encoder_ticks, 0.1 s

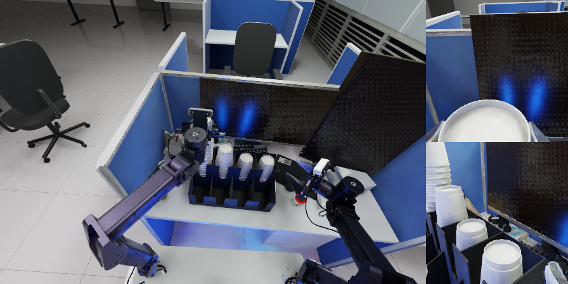R joints -18 69 38 30 -67 -2, 337 -247 290, 65 76 -1, 76 -65 -2, 88. L joints -36 84 84 -1 -35 2, 425 130 433, 100 -2 -3, -2 -100 -2, 63. Camera -83 69 869, 68 3 -74, 7 -100 3
1845,2838,2476,2388,1284,2030,88,1634,3003,3003,2036,1651,2070,63

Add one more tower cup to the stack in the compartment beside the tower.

1845,2838,2476,2388,1284,2030,88,1633,3003,3006,2041,1651,2069,58
